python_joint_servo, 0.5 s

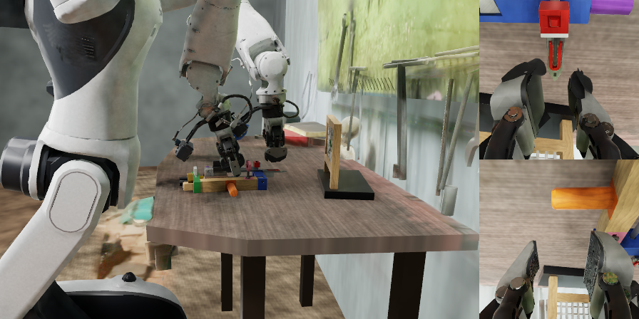R joints 29 -76 -57 -124 -84 -37 30, 308 -110 69, 30 1 -96, -5 100 0, 41. L joints -21 -97 52 -74 89 -37 21, 426 9 72, 6 -1 -100, -7 100 -1, 18. Camera 214 -1083 336, 10 97 -24, 99 -11 0
right.servo_j([0.506, -1.334, -0.992, -2.167, -1.468, -0.648, 0.518])
right.gripper.move(0.041)
left.servo_j([-0.374, -1.691, 0.906, -1.288, 1.552, -0.654, 0.361])
left.gripper.move(0.018)

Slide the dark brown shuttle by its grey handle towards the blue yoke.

right.servo_j([0.520, -1.354, -1.004, -2.167, -1.456, -0.627, 0.514])
right.gripper.move(0.042)
left.servo_j([-0.436, -1.404, 0.810, -1.554, 1.123, -0.655, 0.138])
left.gripper.move(0.023)
